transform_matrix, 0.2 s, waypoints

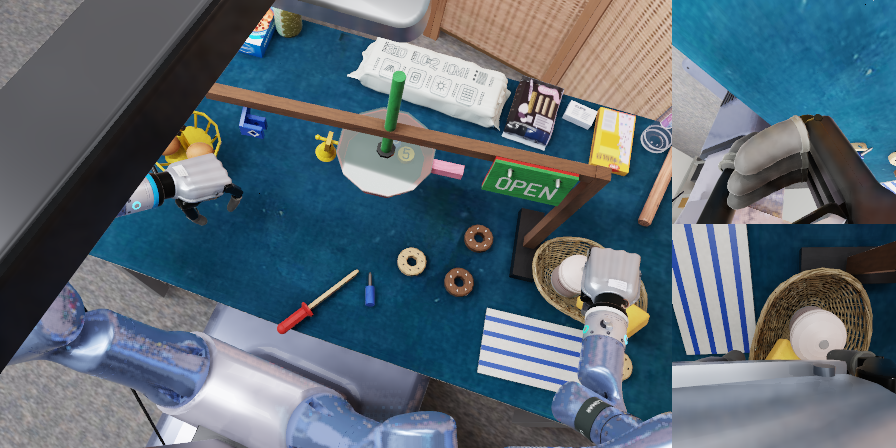R 399 -470 138, 3 0 -100, 99 11 3, 74, tips -23 60 137, -29 152 136, -29 83 76, -47 87 73, -63 88 64. L 283 214 143, -34 -32 -89, 80 -59 -9, 42, tips 33 78 135, 38 139 133, 36 85 76, 53 87 71, 70 91 66. Camera 21 -129 1083, 32 13 -94, 36 -93 0
right matrix: -0.108 0.994 0.033 0.399 0.994 0.108 0.002 -0.470 -0.001 0.033 -0.999 0.138; gripper: 0.074; thumb: -0.023 0.060 0.137; index: -0.029 0.152 0.136; middle: -0.029 0.083 0.076; ring: -0.047 0.087 0.073; little: -0.063 0.088 0.064
left matrix: 0.498 0.799 -0.336 0.283 0.739 -0.594 -0.318 0.214 -0.453 -0.090 -0.887 0.143; gripper: 0.042; thumb: 0.033 0.078 0.135; index: 0.038 0.139 0.133; middle: 0.036 0.085 0.076; ring: 0.053 0.087 0.071; little: 0.070 0.091 0.066

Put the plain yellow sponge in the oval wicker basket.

right matrix: 0.001 1.000 0.026 0.398 1.000 -0.001 0.008 -0.492 0.008 0.026 -1.000 0.142; gripper: 0.084; index: -0.029 0.153 0.136
left matrix: 0.498 0.799 -0.336 0.283 0.739 -0.594 -0.318 0.214 -0.454 -0.090 -0.887 0.143; gripper: 0.047; index: 0.038 0.138 0.133
